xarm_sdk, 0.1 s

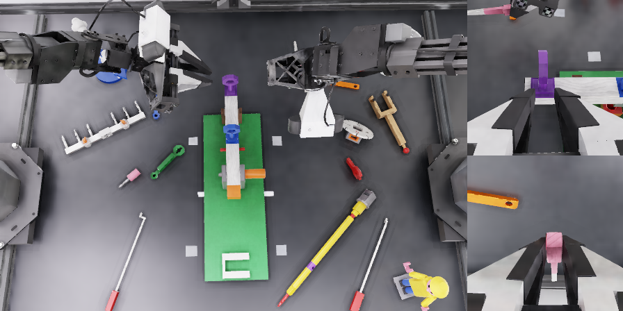R 238 -131 60, 39 2 -92, -6 100 -1, 10. L 192 52 126, 2 -87 -49, -100 -3 0, 16. Camera -156 -7 800, 29 1 -96, -1 -100 -1
right.set_servo_cartesian([238.2, -131.3, 60.1, -179.7, 23.2, -176.2])
right.set_gripper_position(144)
left.set_servo_cartesian([191.8, 51.6, 126.1, 179.7, -60.4, -88.2])
left.set_gripper_position(221)

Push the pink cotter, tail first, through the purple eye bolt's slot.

right.set_servo_cartesian([263.4, -117.1, 76.3, -183.3, 30.7, -172.3])
right.set_gripper_position(0)
left.set_servo_cartesian([191.8, 51.6, 126.0, 179.7, -60.5, -88.3])
left.set_gripper_position(239)
